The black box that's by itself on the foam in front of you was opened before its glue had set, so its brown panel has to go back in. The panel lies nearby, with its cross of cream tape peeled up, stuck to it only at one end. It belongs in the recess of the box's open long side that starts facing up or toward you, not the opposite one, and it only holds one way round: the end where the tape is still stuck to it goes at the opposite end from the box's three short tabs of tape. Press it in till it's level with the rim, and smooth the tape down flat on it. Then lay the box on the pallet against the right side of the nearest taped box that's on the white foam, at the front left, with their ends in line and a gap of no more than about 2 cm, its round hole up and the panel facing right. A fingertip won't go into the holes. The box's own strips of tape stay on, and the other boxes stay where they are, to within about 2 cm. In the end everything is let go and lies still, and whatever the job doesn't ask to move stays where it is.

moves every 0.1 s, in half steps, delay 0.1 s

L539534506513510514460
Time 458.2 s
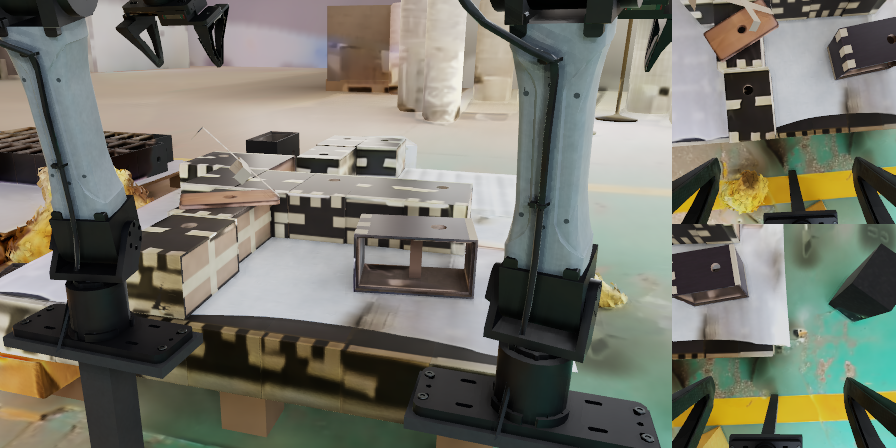C517 R577505424514588544595501468099 L448506469516589543594499466098

L578568511529520530460
L599588503536522539463
L589586501542516544481
L579582509545510547491
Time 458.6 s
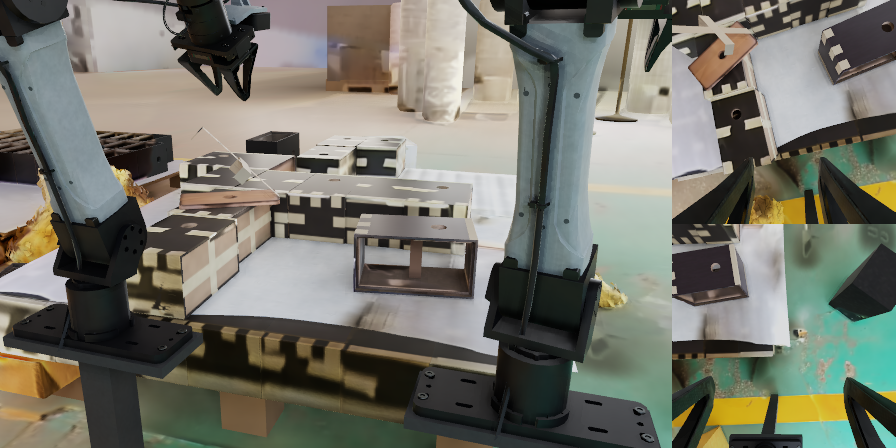C517 R577505424514588544595501468099 L465519471515583553586516451044

L574582514549510549500
L573582518551510550500
L575588519549510553500
L575590519548512557500
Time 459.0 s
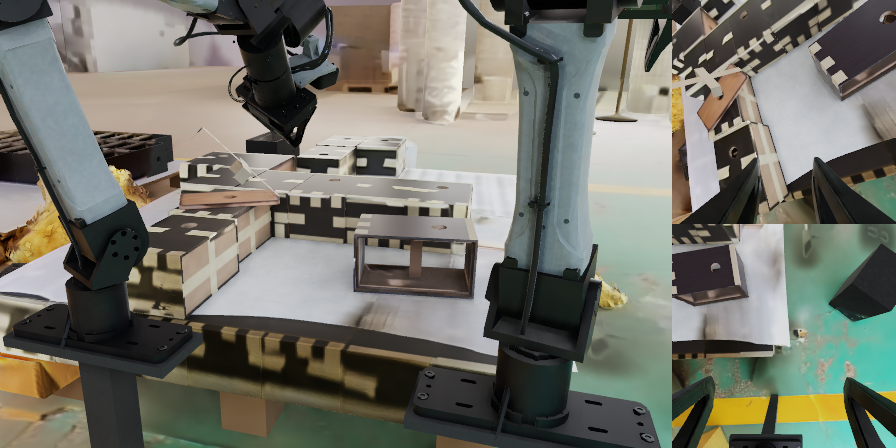C517 R577505424514588544595501468099 L485535472508569572572545448040

L577586519549516558500
L577584517549518560500
L579586514550518562500
L581588513549520564500
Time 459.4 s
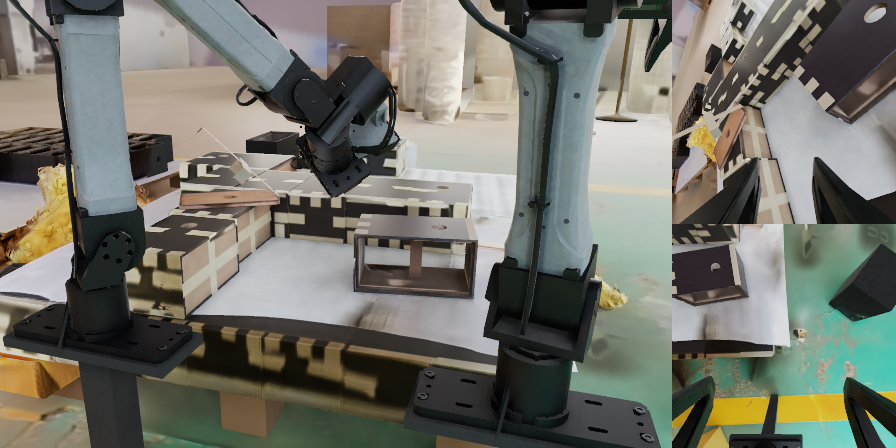C517 R577505424514588544595501468099 L504552475506548587554572456040

L582592511547520568500
L583596509545520573500
L590596508544520575500
L583572509539518567500
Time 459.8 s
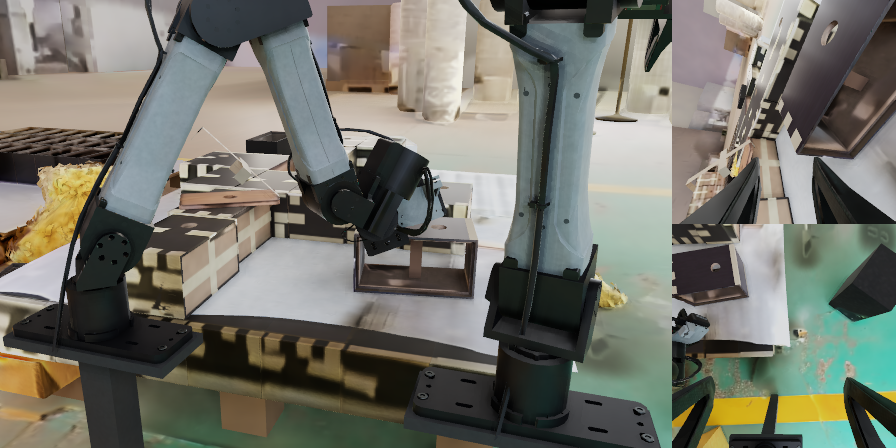C517 R577505424514588544595501468099 L521569477510524597532591474040

L572554509532514559500
L553532507524510547500
L543520505518508536500
L528506501510504522500
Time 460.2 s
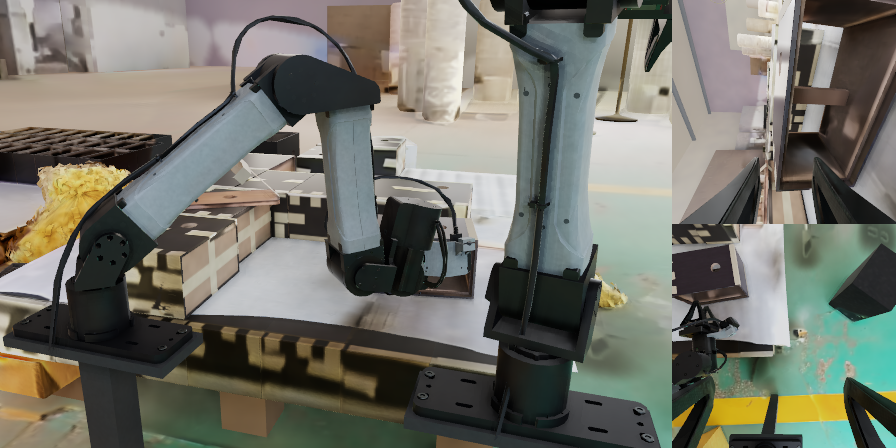C517 R577505424514588544595501468099 L532579479514511598506599488040

L520500500505502513500
L515494500
L515494500
L513494499
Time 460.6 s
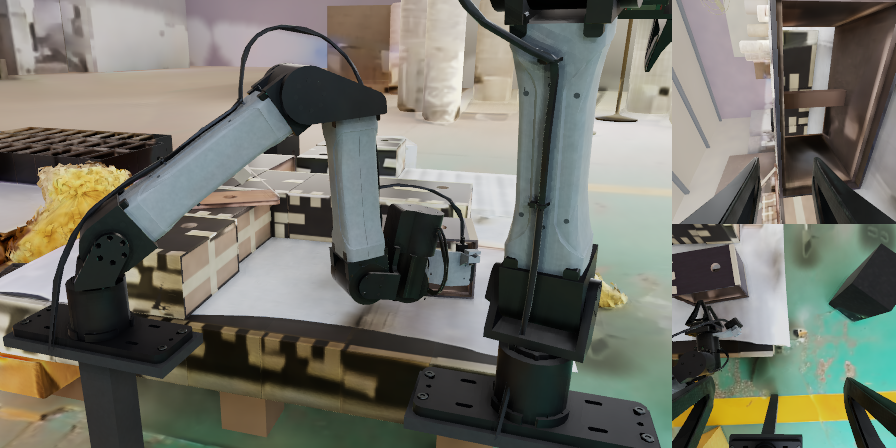C517 R577505424514588544595501468099 L533580479515510598498599490040

L513494499
L509498499
hold
hold
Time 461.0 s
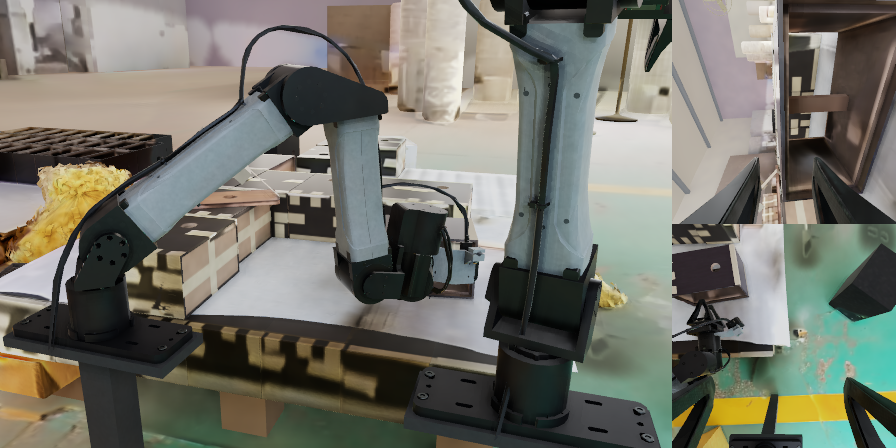C517 R577505424514588544595501468099 L535580479515509598498600491040

hold
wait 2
L501500524
L502504546
L504506562
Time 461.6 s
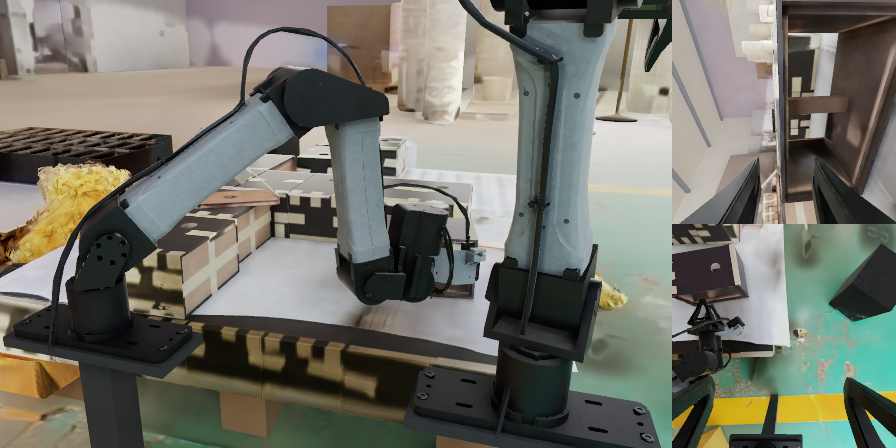C517 R577505424514588544595501468099 L535580480515508599499600492040

L501510574499504502500
L504510567
L511508557499506502500
L513506542499508502500
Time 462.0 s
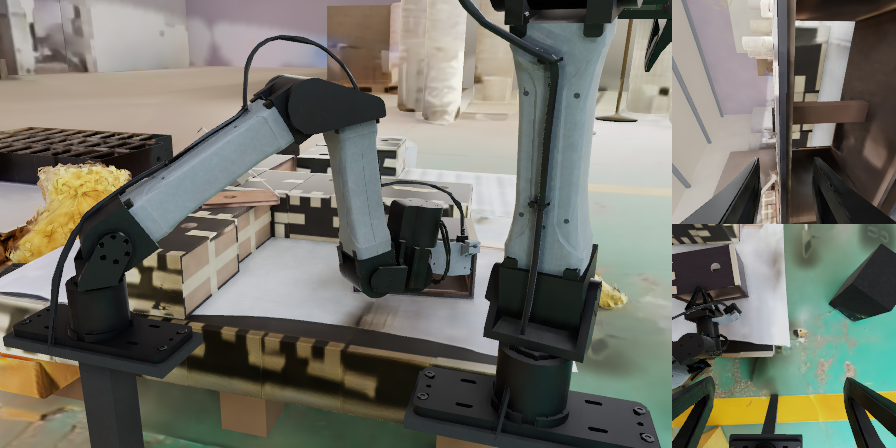C517 R577505424514588544595501468099 L535580490513508599500600492040

L511506535499506502500
L505506524499506502500
L502506516
L500504511
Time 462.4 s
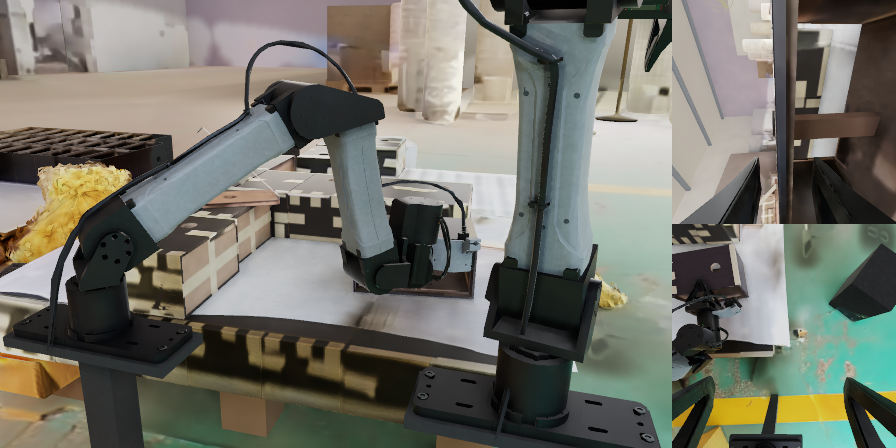C517 R577505424514588544595501468099 L537581494514508599499600492040

L500502511
L498502510
L498502510
L499502508
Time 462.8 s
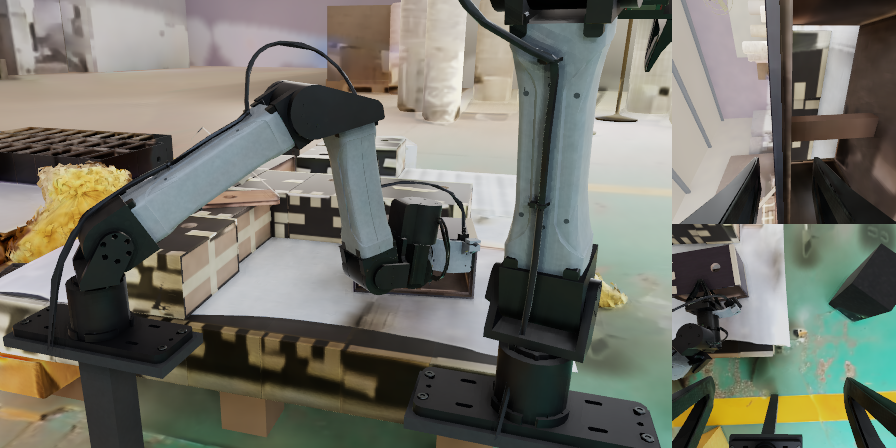C517 R577505424514588544595501468099 L537581495515508599499600492040

L500502504
hold
hold
hold
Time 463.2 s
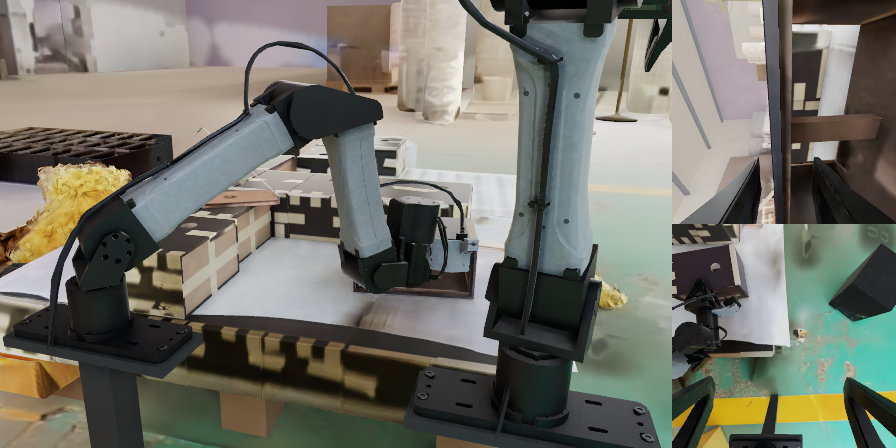C517 R577505424514588544595501468099 L537581496516508598499600492040

hold
L497500501499498502460
L498500499500498500460
L498500499500498500486
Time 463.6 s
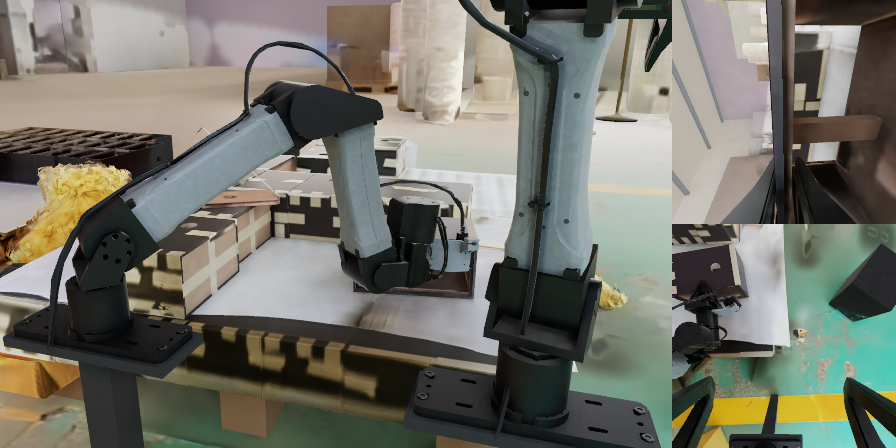C517 R577505424514588544595501468099 L537581496516508598500600492012

L497510497497500503491
L497510497497500503491
L497508497497500501491
L493460497496500500491
L489414495494498500491
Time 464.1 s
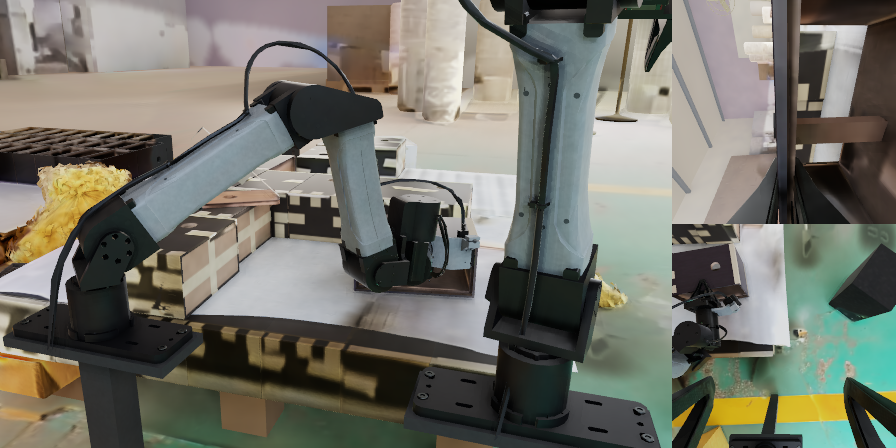C517 R577505424514588544595501468099 L537580496516508598500600492010

L469400496480488491491
L455396498471478481491
L440400503468468469491
L431404508469462461491
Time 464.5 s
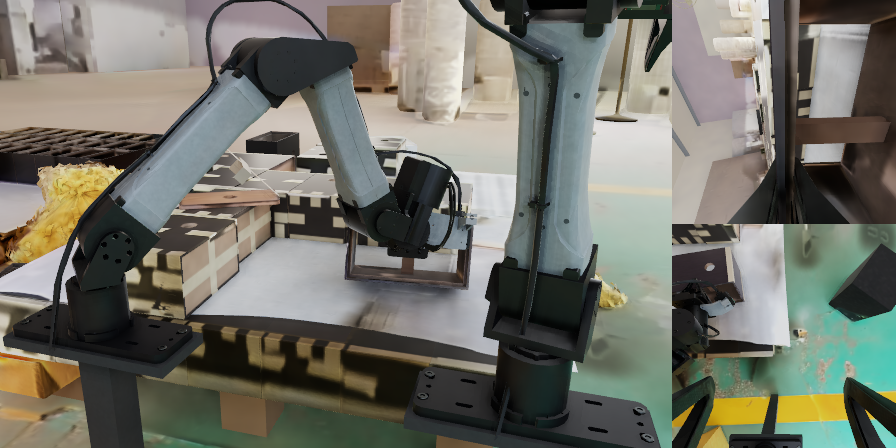C517 R577505424514588544595501468099 L533574495510529595495596472009

L431408514471458455491
L438408519474458454492
L444410524475456450492
L448412526476456449492
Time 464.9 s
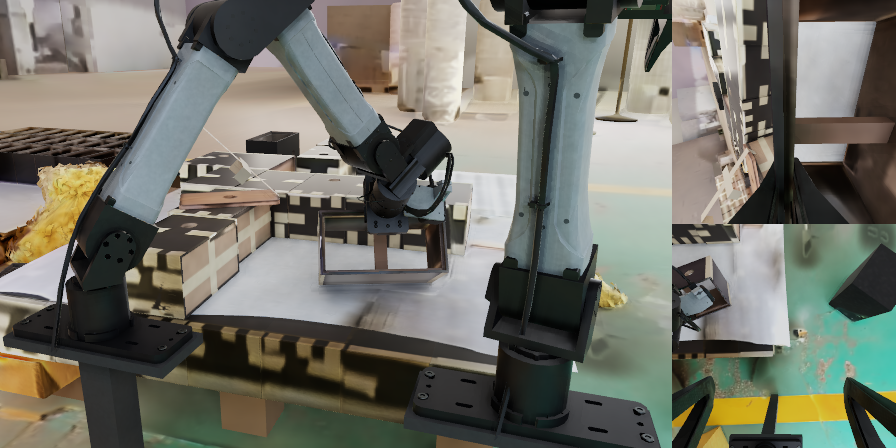C517 R577505424514588544595501468099 L519571493493554584505584446009

L453416528476456444492
L458420528476456444492
L461426525475458446492
L464430524476460449492
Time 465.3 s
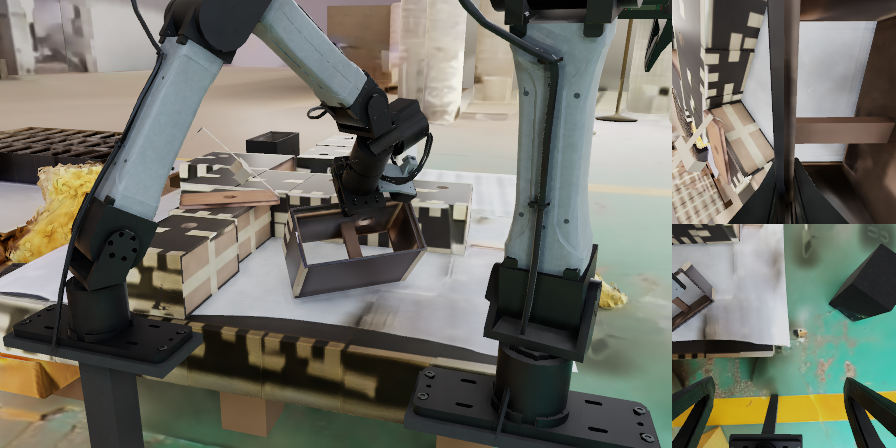C517 R577505424514588544595501468099 L505569494480574565528567431009

L467434521474460448492
L470438520475462450492
L472442525477464451492
L472446530480464455492
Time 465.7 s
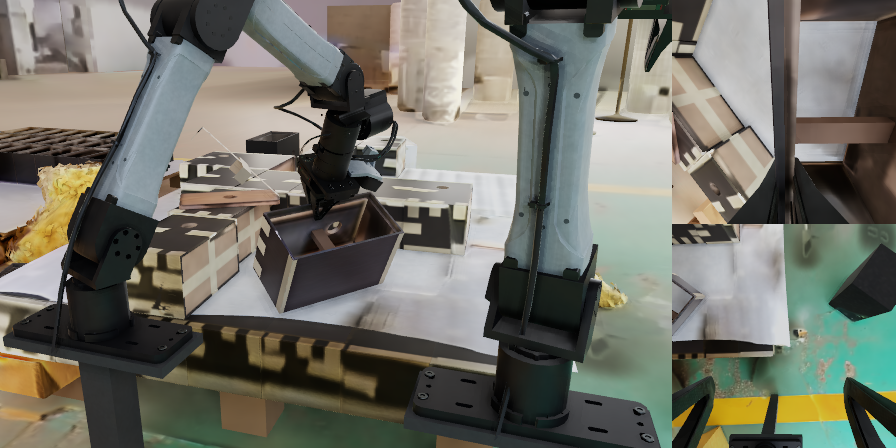C517 R577505424514588544595501468099 L492571492478590537552543426009

L469460528477466458492
L467476523473468460492
L472492521474472463492
L480502517477476467492
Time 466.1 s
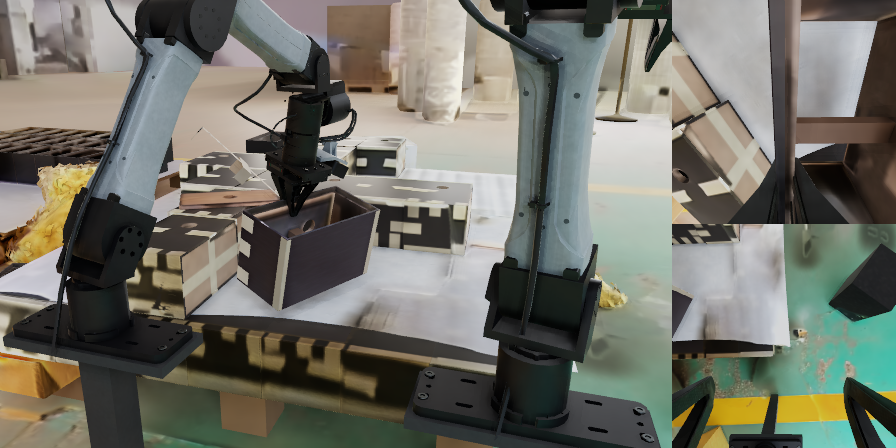C517 R577505424514588544595501468099 L481571493486598513573520434009

L491498516484484471492
L503490519491488475492
L517486522500494478492
L524486525508498482492
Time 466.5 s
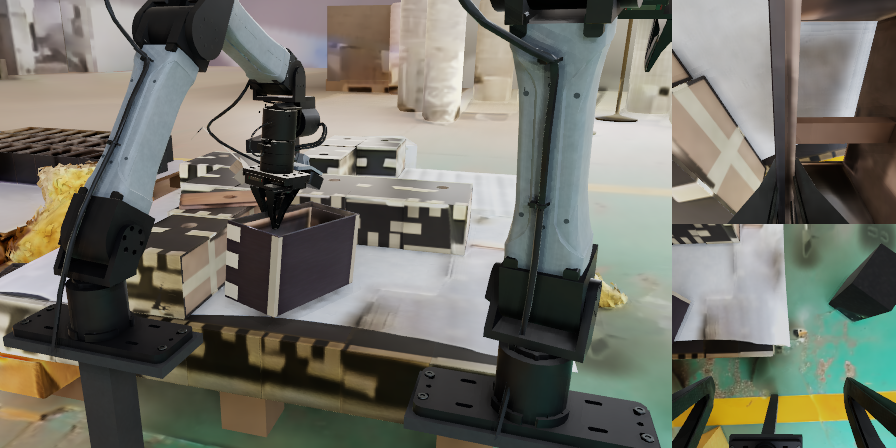C517 R577505424514588544595501468099 L474576491492600496581505442009

L526492526511502485492
L524502525511502485492
L521510522510502487492
L516516513507502490492
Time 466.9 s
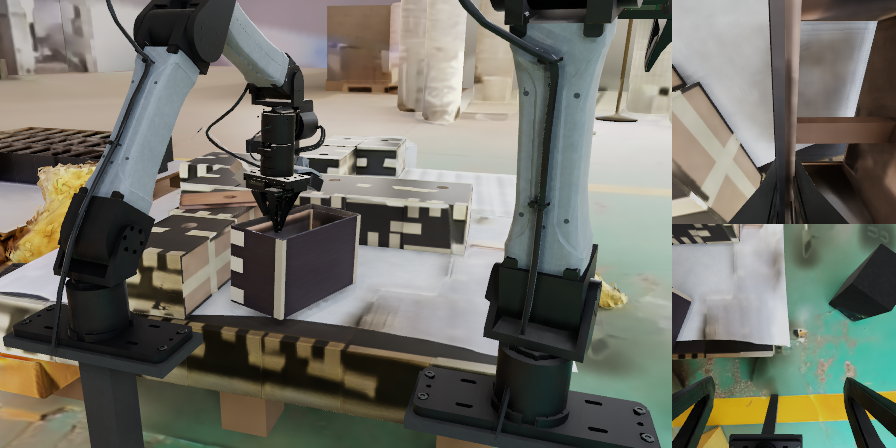C517 R577505424514588544595501468099 L475578493495600497582502443009

L513514510506502492492
L512512512506502492491
L513516510507504494491
L513516510506504496492
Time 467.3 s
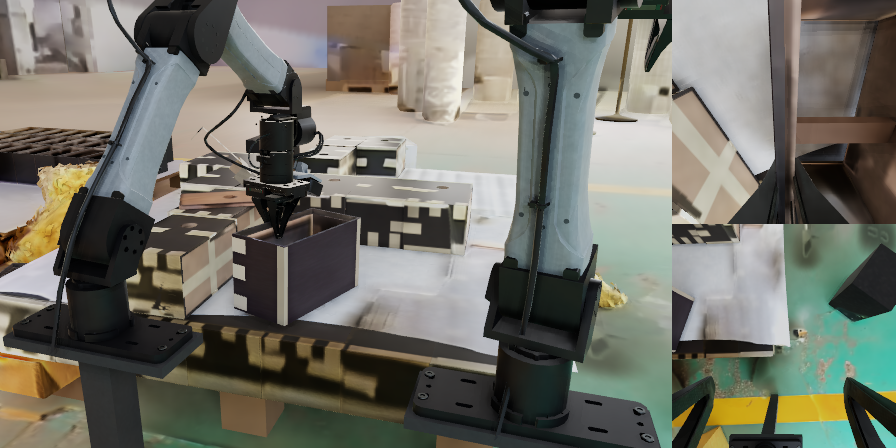C517 R577505424514588544595501468099 L475581493497600497582501443009

L509514508506504496492
L509512510506502496492
L509512510505502498492
L509512508505504498492
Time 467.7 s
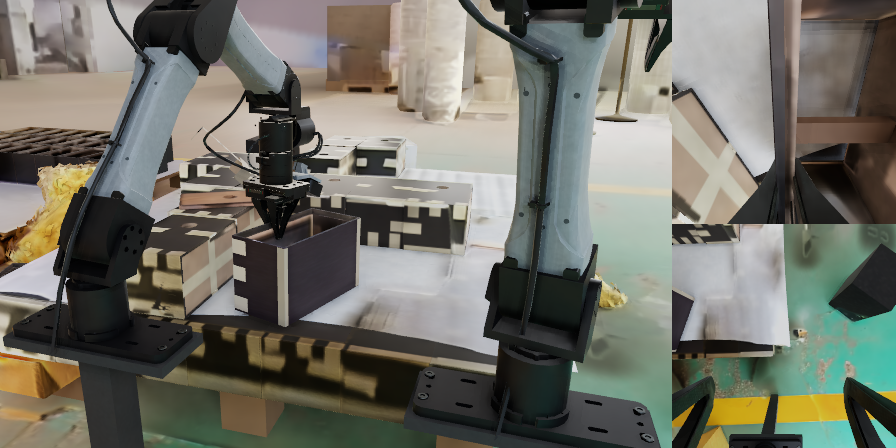C517 R577505424514588544595501468099 L475581493498600497582500443009

L509512510505504498492
L506510507
L506508507
L507508505
L507508505
L506508507
L506508507
L506508507
L507508505
L507508505
L507508505
R465522526508480506460 L503504503503500499540
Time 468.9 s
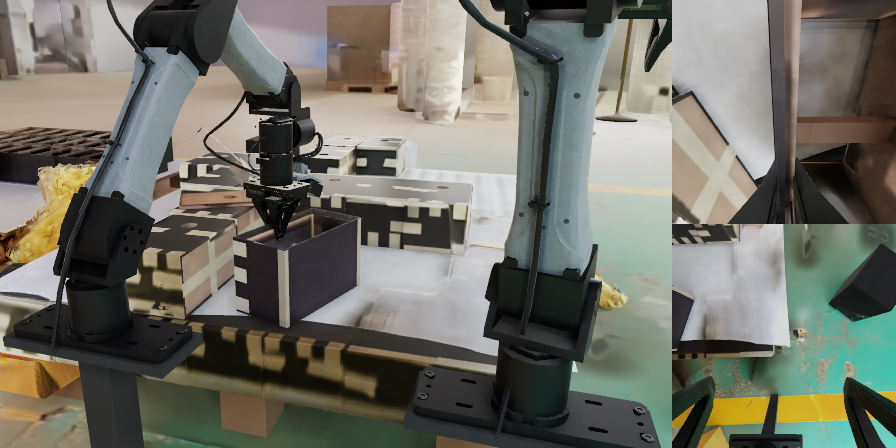C517 R577505424514588544595501468099 L475582494498600498582500443009

R432544554518458510460 L500500500500500500540
R400560568522442516460 L498448495500500500540
R384556568525434519460 L498394495500502500518
R378552568526430520460 L495372526512492488509
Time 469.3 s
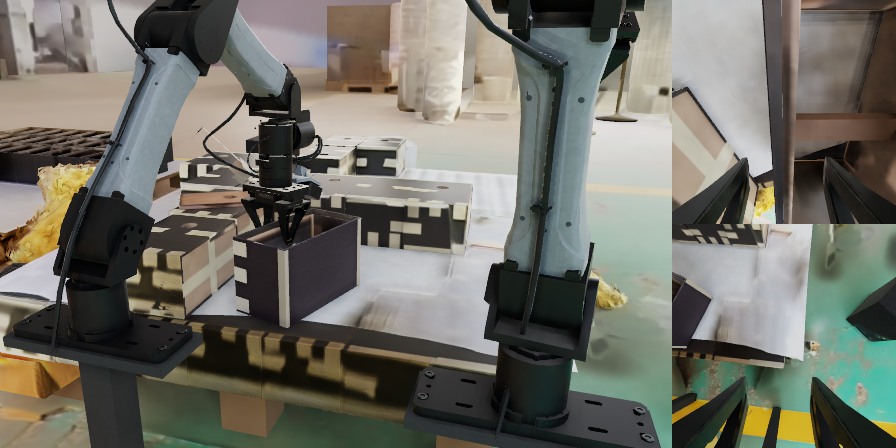C517 R569514434503585552599506486039 L474581491497600494583499444059

R376552567528428521471 L494364565528484475500
R372552566528428521487 L473384575533470464500
R373554564527428522500 L454404578531458457500
R375560564523426523500 L448416578531454452500
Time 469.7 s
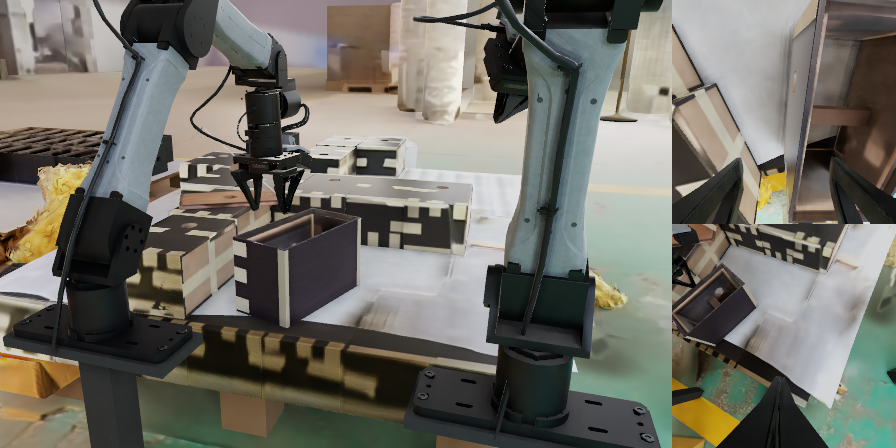C517 R553524447477575562597512522000 L471569499507600502588495452064

R377564561521426522500 L449422563527454451500
R375562560524426521500 L452426556525456450500
R374558557526426522500 L454424557525456450500
R391548543522436520500 L454420557525454450500
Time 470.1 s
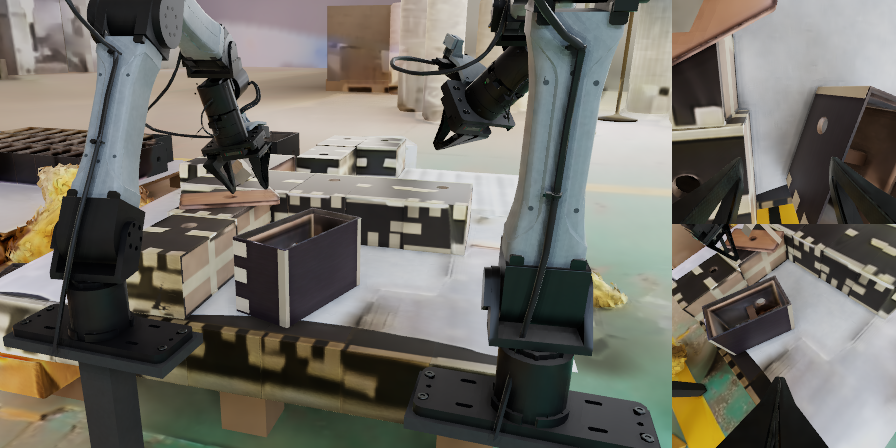C517 R536536461450564558582514556000 L460563512526594521595479476064

R410536527516446518500 L454418557525454450500
R434516518515458515500 L454418557526454448500
R447502517515466511500 L452416556524454447500
R466484514516476509500 L450416553523454447500
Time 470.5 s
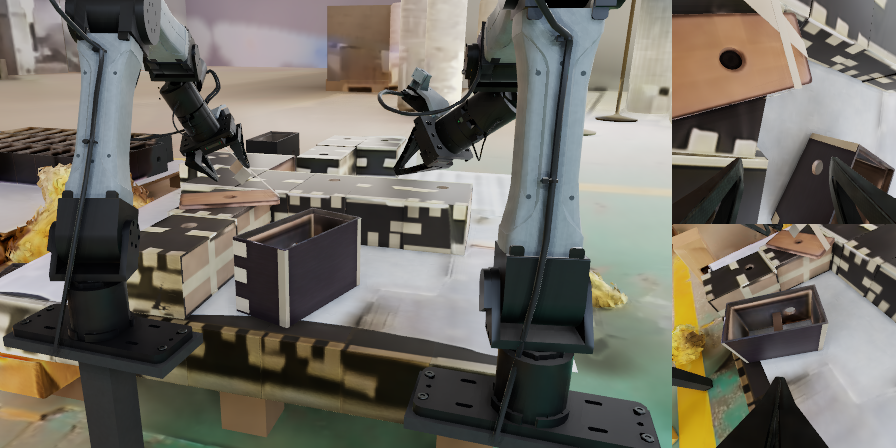C517 R524546466433558546565517574000 L450558524538582543591459497064

R476474511515484506500 L450416553522454448500
R483472508513490505500 L458420543519460454500
R485476509511492505500 L466428534517466459500
R486478507509492504500 L477436523514474467500
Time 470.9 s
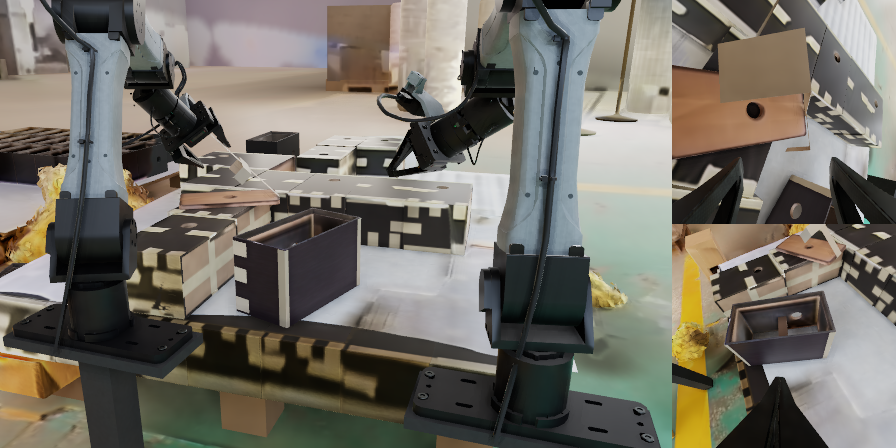C517 R522546467430556544561516578000 L441552535542566562578439512064

R487478505507492505500 L480442516511480474500
R489482506507494505500 L489450506507488483500
R492490503 L494454500507494490500
R496498500 L496458498507498494500
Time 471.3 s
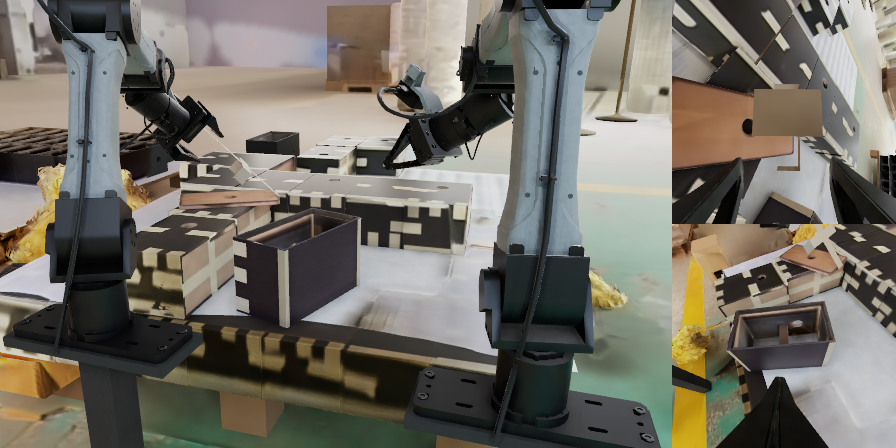C517 R521543468427553544559514580000 L438550538543559568568429519064

L498458499510500498500
L496460498509500499500
L496460498508502501500
L497462497508502501500
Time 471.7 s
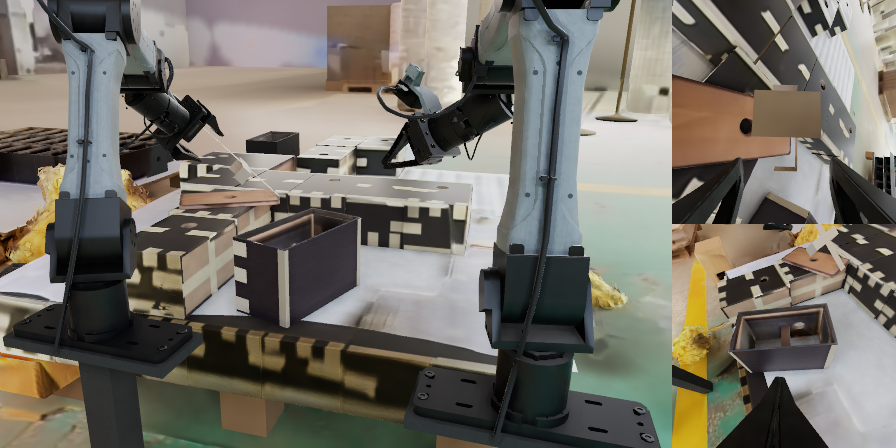C517 R520543468427552544558514580000 L438549538543558569567428519064

L499466497508502501500
L501474498506502502500
L500490500
hold
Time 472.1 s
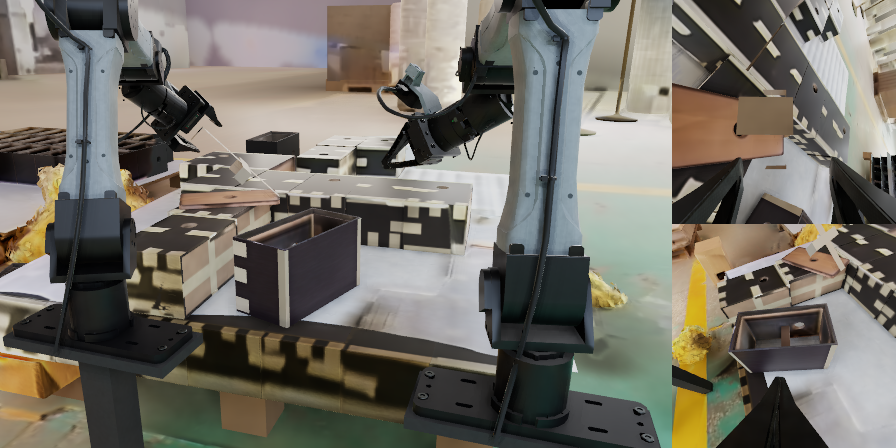C517 R520543468427552544558514580000 L438544538543556570567427517064

hold
hold
L515514521500500504480
L531528544500500506480
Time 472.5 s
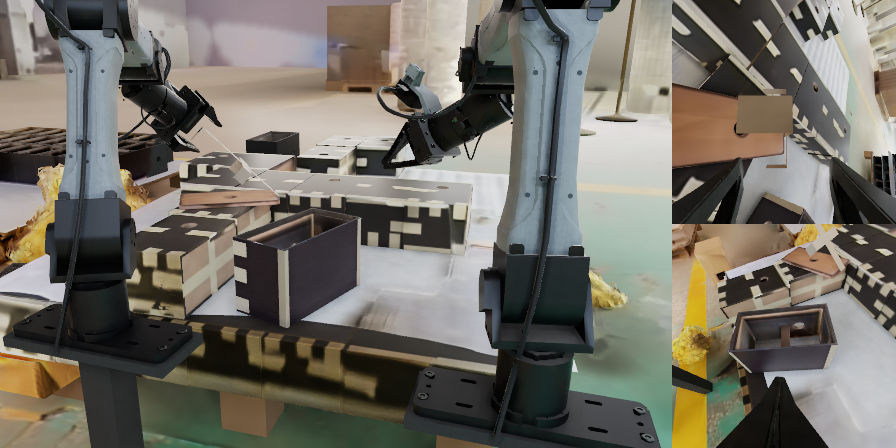C517 R520543468427552544558514580000 L438544538543556570567428516059

L536542559500498506491
L543564562496498505500
L533568551492496503500
L523556544493494501500
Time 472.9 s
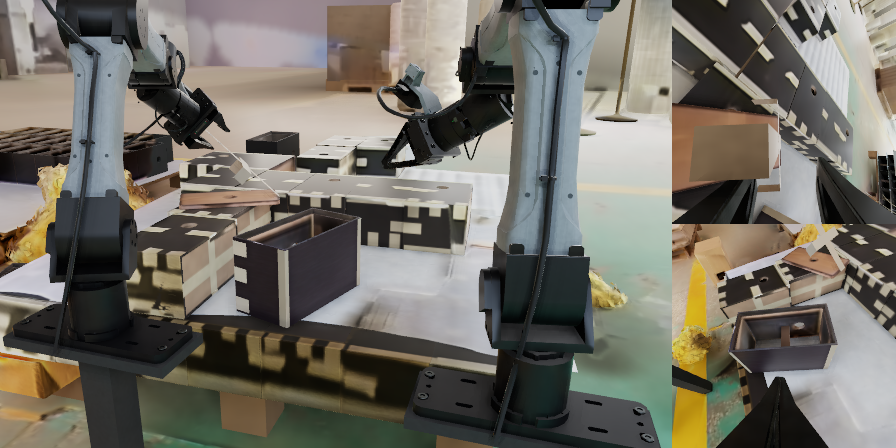C517 R520543468427552544558514580000 L443547544543556570570429514045

L512536533497494501500
L508528523
L506526516
L507526514496496500500
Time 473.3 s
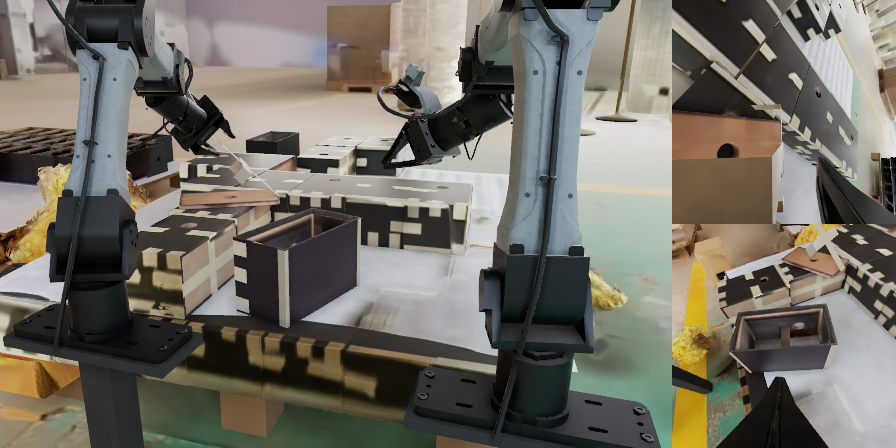C517 R520543468427552544558514580000 L444550547542557571570430514045

L507528514496496500500
L507528514
L507526509
L504516506
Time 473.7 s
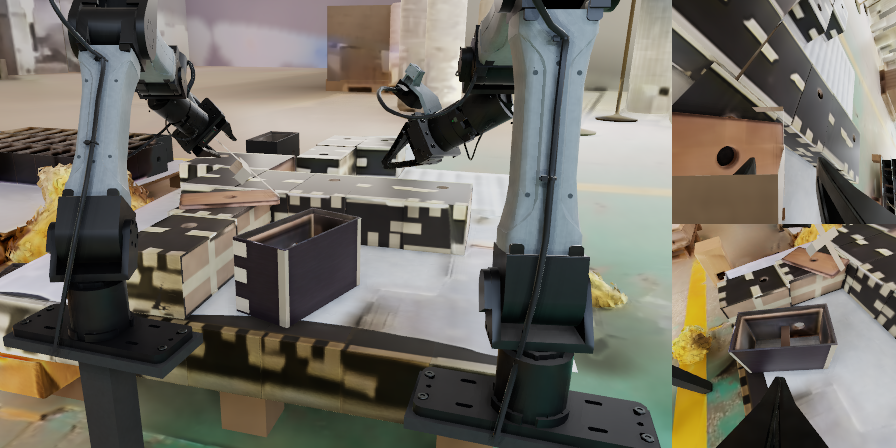C517 R520543468427552544558514580000 L444552549542558570570430516045

L500502504
L498496504
hold
hold
